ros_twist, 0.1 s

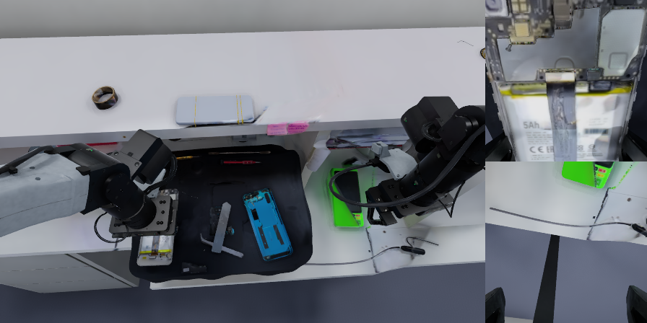R 237 -315 102, -1 0 -100, 21 -98 0, 82. L 253 148 45, 6 -9 -99, -4 -100 9, 69. Camera 55 -1 570, 56 -6 -83, -6 -100 3

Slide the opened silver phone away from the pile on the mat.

right_twist: {linear: {x: 0.000, y: 0.000, z: 0.000}, angular: {x: 0.00, y: 0.00, z: 0.00}}
right_gripper: {position: 0.081}
left_twist: {linear: {x: 0.002, y: -0.008, z: 0.010}, angular: {x: -0.02, y: -0.01, z: 0.02}}
left_gripper: {position: 0.065}
